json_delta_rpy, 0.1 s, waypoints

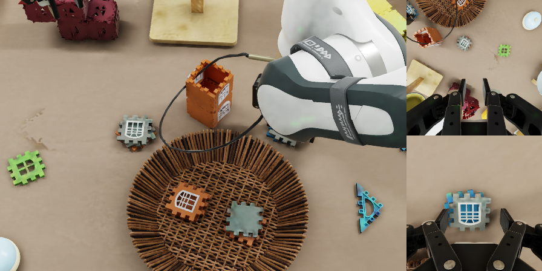R 507 -124 19, -1 -2 -100, -40 -92 2, 71. L 507 194 306, 1 0 -100, -54 84 0, 29. Camera -7 2 867, 50 2 -86, 4 -100 0

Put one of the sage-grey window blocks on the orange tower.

{"right": {"position": {"x": 4.1, "y": 2.7, "z": -1.2}, "rotation": {"roll": 0.5, "pitch": -0.1, "yaw": -0.5}, "grip": 0.36}, "left": {"position": {"x": 0.9, "y": 0.1, "z": 0.3}, "rotation": {"roll": 0.1, "pitch": 0.2, "yaw": 0.4}}}
